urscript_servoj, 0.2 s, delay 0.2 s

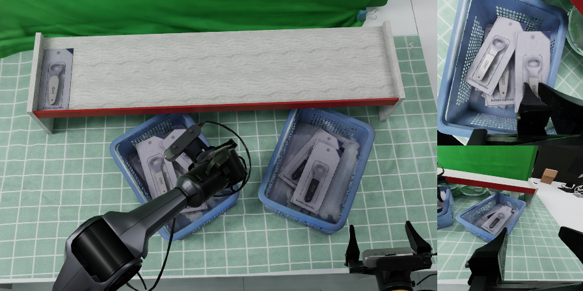R joints 4 3 1 -15 25 5, 174 -309 140, 92 -4 -39, 3 -99 16, 100. L joints -49 118 -88 26 63 -106, 339 40 69, 31 20 -93, 70 -71 8, 22. Camera 28 11 1024, 35 -1 -94, -2 -100 0
servoj([0.0739, 0.0437, 0.0131, -0.2598, 0.4401, 0.0907]) # right
rq_move(0) # right
servoj([-0.8477, 2.0576, -1.5415, 0.4488, 1.1080, -1.8462]) # left
rq_move(199) # left

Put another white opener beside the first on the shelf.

servoj([-0.8387, 2.0330, -1.4987, 0.4460, 1.0793, -1.8220]) # left
rq_move(217) # left
